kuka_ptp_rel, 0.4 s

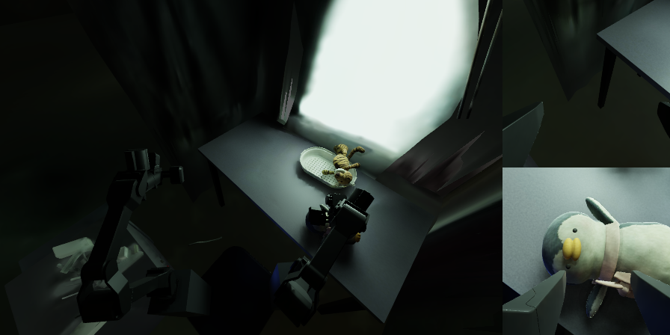R joints -46 56 54 -63 -11 -31, 175 -385 179, 43 -18 -88, -25 -97 7, 49. L joints 0 70 74 -44 -1 0, 355 253 290, 76 2 -65, 1 -100 -1, 86. Camera -117 -59 871, 63 -4 -77, -6 -100 0

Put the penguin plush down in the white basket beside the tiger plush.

R: PTP_REL {A1 -17.42, A2 -18.88, A3 -17.92, A4 -0.96, A5 -5.92, A6 -21.34}
R: GRIP(48.3)
